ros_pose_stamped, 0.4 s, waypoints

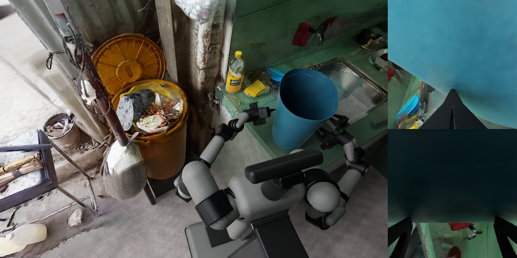R 297 -433 173, 92 38 7, -2 -12 99, 89. L 412 -262 169, 1 -100 -5, -82 2 -57, 0. Base. Camera -111 255 991, 53 -15 -83, -28 -96 -1
right_pose: {position: {x: 0.2972, y: -0.4329, z: 0.1728}, orientation: {x: 0.409, y: 0.547, z: 0.626, w: 0.376}}
right_gripper: {position: 0.0889}
left_pose: {position: {x: 0.4118, y: -0.2621, z: 0.1690}, orientation: {x: 0.339, y: -0.639, z: 0.614, w: 0.316}}
left_gripper: {position: 0.0000}
base: {forward: 0.0000, left: 0.0000, turn_left: 0.000}

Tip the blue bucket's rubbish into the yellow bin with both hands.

right_pose: {position: {x: 0.2848, y: -0.4435, z: 0.1489}, orientation: {x: 0.412, y: 0.540, z: 0.623, w: 0.388}}
right_gripper: {position: 0.0884}
left_pose: {position: {x: 0.4038, y: -0.2762, z: 0.1461}, orientation: {x: 0.328, y: -0.644, z: 0.610, w: 0.325}}
